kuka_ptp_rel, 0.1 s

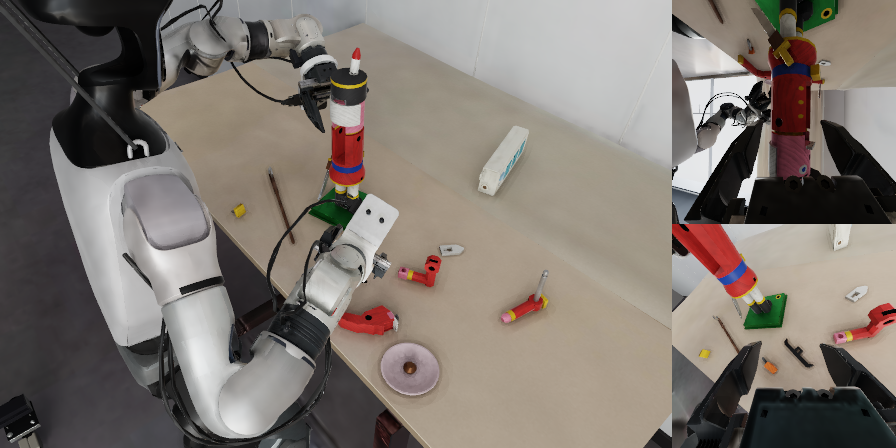R joints 2 -52 -8 -35 76 49 -2, 262 -121 75, 61 57 -54, 47 -82 -33, 69. L joints -99 41 -115 60 84 16 92, 341 47 177, -14 -85 -50, 99 -16 0, 65. Camera -66 -547 624, 40 61 -69, 83 -56 0

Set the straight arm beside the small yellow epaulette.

R: GRIP(68.4)
L: PTP_REL {A1 0.08, A2 -0.03, A3 0.46, A4 0.04, A5 0.40, A6 -0.16, A7 0.00}
L: GRIP(66.6)
